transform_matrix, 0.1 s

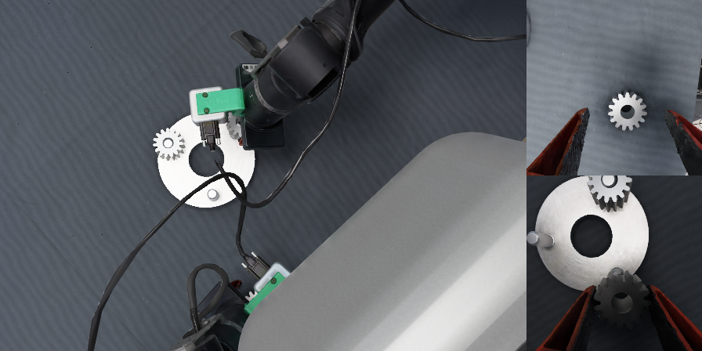R 362 -86 57, 20 27 -94, 78 -62 -1, 42. L 178 76 56, 2 -34 -94, -100 -5 -1, 65. Camera 198 42 921, 11 -11 -99, -70 -71 0
right matrix: 0.585 0.785 0.205 0.362 0.738 -0.620 0.268 -0.086 0.337 -0.006 -0.941 0.057; gripper: 0.042
left matrix: 0.042 -0.999 0.025 0.178 -0.938 -0.048 -0.342 0.076 0.343 -0.009 -0.939 0.056; gripper: 0.065

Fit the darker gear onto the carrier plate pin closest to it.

right gripper: 0.000
left matrix: 0.041 -0.999 0.025 0.176 -0.937 -0.047 -0.345 0.076 0.346 -0.009 -0.938 0.056; gripper: 0.066
